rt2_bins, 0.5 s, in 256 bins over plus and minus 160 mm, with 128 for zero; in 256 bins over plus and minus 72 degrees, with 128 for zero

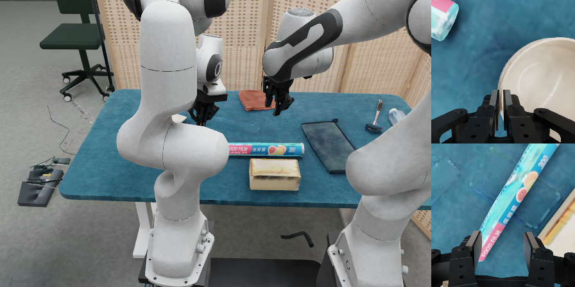R 381 9 232, 17 11 -98, -80 -56 -20, 40. L 434 260 99, -15 12 -98, -56 81 18, 5. Camera -572 82 821, 78 9 -62, 12 -99 0

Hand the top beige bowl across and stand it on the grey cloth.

0 128 128 128 128 128 128 135 128 128 129 128 128 128 255
